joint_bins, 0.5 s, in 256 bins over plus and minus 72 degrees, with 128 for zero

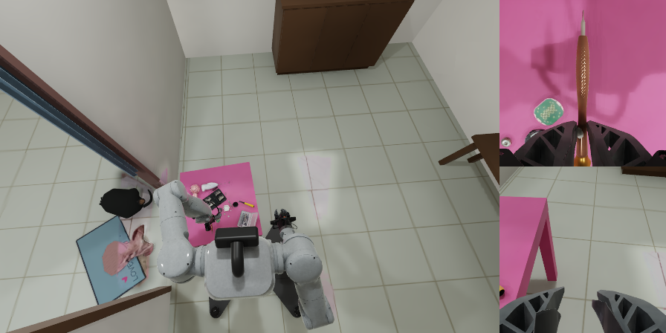R joints -137 -76 88 -108 9 4 -3, 260 -216 184, 80 9 -59, 12 -99 1, 27. L joints 14 -71 77 -86 16 7 -11, 239 227 66, -1 0 -100, -10 100 0, 6. Camera 2 -47 1475, 40 0 -92, -4 -100 -2

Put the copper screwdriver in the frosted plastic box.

128 128 128 128 128 128 128 86 125 130 126 123 124 130 126 0
